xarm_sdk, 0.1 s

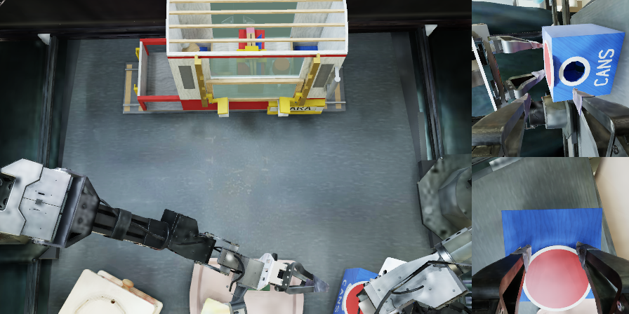R -204 -251 122, -15 -35 -92, -93 36 1, 48. L -159 -128 123, -36 -93 -13, 4 12 -99, 48. Camera -147 20 976, 26 -1 -96, -2 -100 0
right.set_servo_cartesian([-203.7, -250.9, 122.3, 179.2, -22.6, -110.6])
right.set_gripper_position(676)
left.set_servo_cartesian([-159.4, -128.4, 122.6, -97.4, -0.4, 159.0])
left.set_gripper_position(684)

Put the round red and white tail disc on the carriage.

right.set_servo_cartesian([-200.6, -243.0, 121.4, 179.4, -21.8, -111.6])
right.set_gripper_position(683)
left.set_servo_cartesian([-159.4, -128.4, 122.6, -97.3, -0.4, 159.0])
left.set_gripper_position(680)
